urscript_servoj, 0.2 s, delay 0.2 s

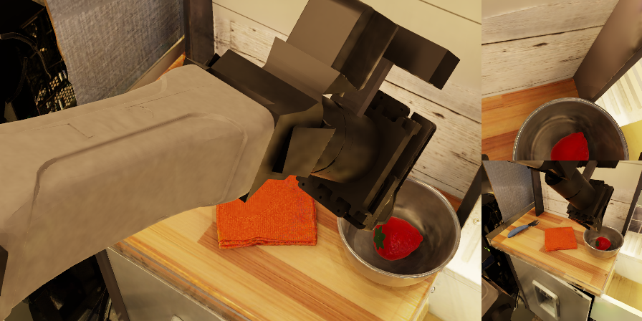R joints -6 75 45 -20 14 1, 311 -73 86, 61 -31 -73, -27 -95 17, 32. Camera -26 -159 605, 49 33 -81, 55 -83 0
servoj([-0.1013, 1.3069, 0.7938, -0.3422, 0.2473, 0.0152])
rq_move(146)

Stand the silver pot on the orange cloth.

servoj([-0.0714, 1.2723, 0.8183, -0.4050, 0.2509, -0.0868])
rq_move(154)
